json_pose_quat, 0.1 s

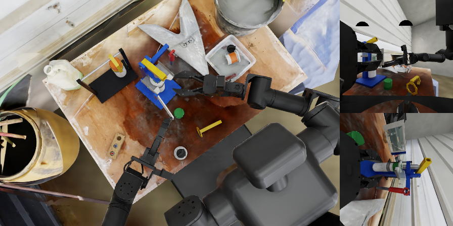R 432 3 103, 65 73 -21, 75 -66 0, 51. L 311 133 168, 51 -86 -1, 0 1 -100, 26. Camera 226 175 1210, 10 -7 -99, -57 -82 0
{"right": {"position": [0.432, 0.003, 0.103], "rotation": [0.257, -0.710, -0.319, -0.573], "gripper": 0.051}, "left": {"position": [0.311, 0.133, 0.168], "rotation": [0.185, -0.186, 0.684, -0.680], "gripper": 0.026}}

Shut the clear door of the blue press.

{"right": {"position": [0.429, -0.021, 0.112], "rotation": [0.254, -0.713, -0.326, -0.567], "gripper": 0.045}, "left": {"position": [0.311, 0.128, 0.170], "rotation": [0.188, -0.186, 0.682, -0.681], "gripper": 0.019}}
